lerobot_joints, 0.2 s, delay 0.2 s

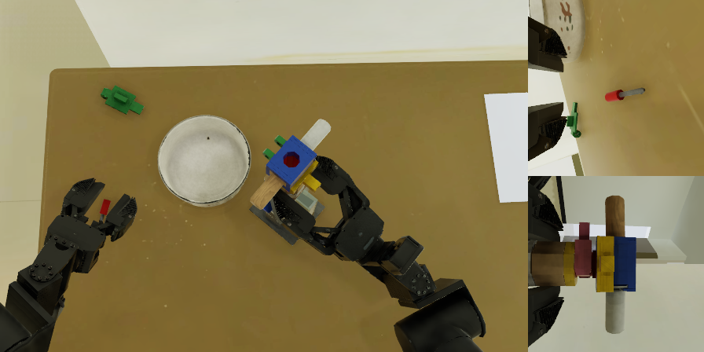R joints 0 -26 37 -70 -30 -53 24, 417 -78 199, 68 69 26, 71 -70 1, 47. L joints -31 65 -75 -106 -124 -7 -22, 448 215 74, 72 -32 -62, 50 86 13, 36. Camera 154 -16 1156, 27 -3 -96, -10 -100 0
{"right_j1.pos": -0.2, "right_j2.pos": -26.4, "right_j3.pos": 37.0, "right_j4.pos": -69.7, "right_j5.pos": -29.8, "right_j6.pos": -53.2, "right_j7.pos": 23.7, "right_grip.pos": 57, "left_j1.pos": -31.2, "left_j2.pos": 64.8, "left_j3.pos": -75.2, "left_j4.pos": -106.3, "left_j5.pos": -124.2, "left_j6.pos": -6.6, "left_j7.pos": -22.3, "left_grip.pos": 44}

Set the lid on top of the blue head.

{"right_j1.pos": -0.2, "right_j2.pos": -26.4, "right_j3.pos": 37.0, "right_j4.pos": -69.7, "right_j5.pos": -29.8, "right_j6.pos": -53.2, "right_j7.pos": 23.7, "right_grip.pos": 2, "left_j1.pos": -36.1, "left_j2.pos": 56.1, "left_j3.pos": -70.2, "left_j4.pos": -96.6, "left_j5.pos": -124.5, "left_j6.pos": -16.0, "left_j7.pos": -18.1, "left_grip.pos": 43}
